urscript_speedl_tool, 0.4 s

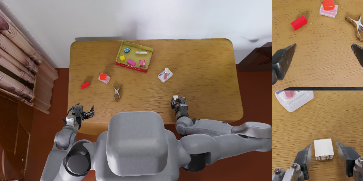R 266 1359 382, 1 69 73, 100 -1 0, 43. L -309 1252 309, 14 64 76, 98 0 -18, 88. Camera 1405, 0 95 31, 100 0 0

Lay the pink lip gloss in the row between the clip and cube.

speedl(in_tool([0.213, -0.096, 0.051, -0.19, -0.43, 0.28]), a=5) # right
rq_move(99) # right
speedl(in_tool([0.000, 0.000, 0.000, 0.00, 0.00, 0.00]), a=5) # left
rq_move(0) # left
